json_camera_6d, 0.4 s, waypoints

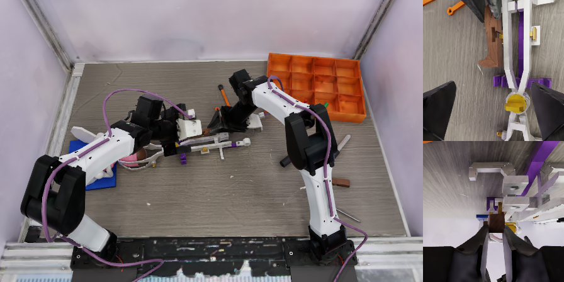R 4 -38 1048, -49 50 71, 17 86 -48, 18. L -92 -25 997, 66 -1 75, 14 99 -10, 89. Camera 962, -2 -49 -87
{"right": {"position": [0.004, -0.038, 1.048], "rotation": [0.853, 0.113, 0.509, 0.173, 0.859, -0.482], "gripper": 0.018}, "left": {"position": [-0.092, -0.025, 0.997], "rotation": [0.741, -0.170, -0.650, 0.137, 0.985, -0.102], "gripper": 0.089}}

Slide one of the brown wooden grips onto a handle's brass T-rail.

{"right": {"position": [0.004, -0.036, 1.051], "rotation": [0.854, 0.110, 0.509, 0.176, 0.859, -0.480], "gripper": 0.000}, "left": {"position": [-0.092, -0.025, 0.997], "rotation": [0.741, -0.170, -0.650, 0.137, 0.985, -0.102], "gripper": 0.089}}
